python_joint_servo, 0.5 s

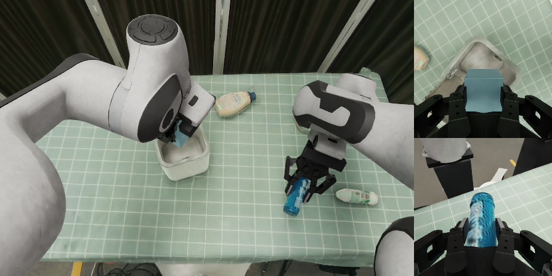R joints -11 21 3 -123 10 99 144, 375 -255 108, -66 27 -70, 38 93 1, 38. L joints -2 -1 -18 -127 -1 126 56, 491 67 247, 0 0 -100, -86 51 0, 42. Camera 206 -19 874, 39 2 -92, 4 -100 -1
right.servo_j([-0.187, 0.368, 0.055, -2.140, 0.173, 1.732, 2.516])
right.gripper.move(0.038)
left.servo_j([-0.031, -0.018, -0.321, -2.209, -0.014, 2.191, 0.974])
left.gripper.move(0.042)

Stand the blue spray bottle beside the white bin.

right.servo_j([-0.186, 0.344, 0.066, -2.160, 0.173, 1.758, 2.475])
right.gripper.move(0.000)
left.servo_j([-0.030, -0.001, -0.323, -2.222, -0.007, 2.221, 0.960])
left.gripper.move(0.002)
